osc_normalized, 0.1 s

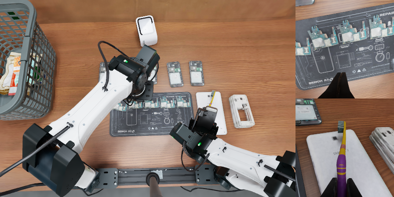R 222 -213 65, 73 -46 -51, -40 -89 23, 11. L 285 51 155, 8 -11 -99, -16 -98 10, 0. Camera 63 32 783, 32 -1 -95, -3 -100 0

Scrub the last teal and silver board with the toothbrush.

[0.002, -0.003, -0.050, 0.033, -0.020, -0.021, 1.00, 0.002, -0.001, 0.002, -0.002, -0.009, 0.008, 1.00]
